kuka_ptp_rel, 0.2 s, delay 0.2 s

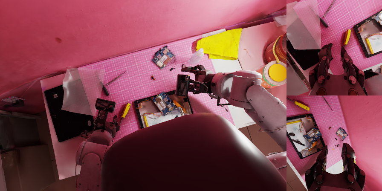R joints -98 -41 91 -134 -57 -39 56, 343 -191 187, 47 47 -75, 88 -34 35, 45. L joints 111 -81 -71 -131 93 -8 -64, 285 123 85, 51 -21 -83, -46 -89 -6, 25. Camera 189 13 1015, 15 -4 -99, -27 -96 0

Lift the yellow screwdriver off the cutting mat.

R: PTP_REL {A1 3.97, A2 0.10, A3 -6.79, A4 0.33, A5 -4.02, A6 -0.89, A7 -0.81}
R: GRIP(44.8)
L: PTP_REL {A1 -0.60, A2 0.28, A3 0.70, A4 1.43, A5 -0.94, A6 -1.57, A7 -1.00}
L: GRIP(24.0)
